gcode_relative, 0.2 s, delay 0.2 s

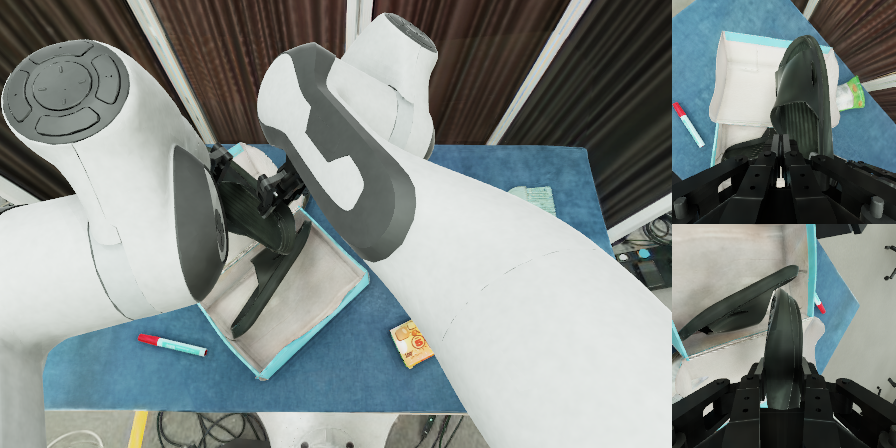R 514 116 269, -29 52 -80, -55 60 58, 26. L 477 196 363, 24 11 -96, 78 -62 12, 1. Camera 256 -8 868, 36 4 -93, 9 -100 -1

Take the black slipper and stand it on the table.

T1 G91 G1 X0.0 Y0.0 Z0.0 A0.0 B0.0 C0.0 S0.0
T2 G91 G1 X0.0 Y0.0 Z0.0 A0.0 B0.0 C0.0 S0.0
